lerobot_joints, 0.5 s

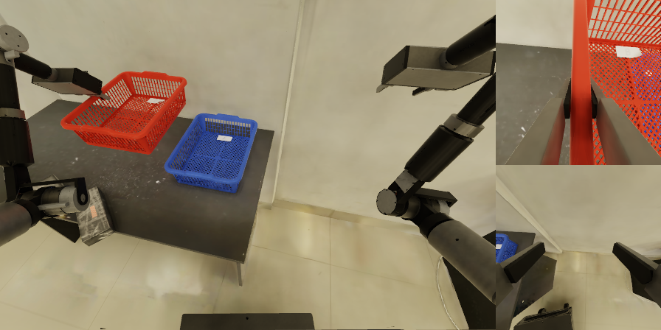R joints 157 -93 -79 -104 -18 127 -13, 657 -392 1084, 66 -12 -74, -18 -98 0, 82. L joints -142 -82 85 -80 -19 97 11, 825 503 964, 59 -22 -77, -21 -97 11, 14. Torso joints 437. Base. Camera 145 1 1369, 67 0 -75, 0 -100 0
{"right_j1.pos": 157.2, "right_j2.pos": -92.7, "right_j3.pos": -78.5, "right_j4.pos": -104.4, "right_j5.pos": -17.6, "right_j6.pos": 126.8, "right_j7.pos": -12.6, "right_grip.pos": 100, "left_j1.pos": -142.3, "left_j2.pos": -82.5, "left_j3.pos": 85.0, "left_j4.pos": -80.3, "left_j5.pos": -18.6, "left_j6.pos": 96.9, "left_j7.pos": 10.8, "left_grip.pos": 17, "t1.pos": 436.6, "forward.pos": 0.0, "left.pos": 0.0, "turn_left.pos": 0.0}

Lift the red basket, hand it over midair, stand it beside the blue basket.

{"right_j1.pos": 157.2, "right_j2.pos": -92.7, "right_j3.pos": -78.5, "right_j4.pos": -104.4, "right_j5.pos": -17.6, "right_j6.pos": 126.8, "right_j7.pos": -12.6, "right_grip.pos": 100, "left_j1.pos": -143.2, "left_j2.pos": -82.5, "left_j3.pos": 81.9, "left_j4.pos": -75.9, "left_j5.pos": -17.1, "left_j6.pos": 94.2, "left_j7.pos": 15.0, "left_grip.pos": 0, "t1.pos": 436.6, "forward.pos": 0.0, "left.pos": 0.0, "turn_left.pos": 0.0}
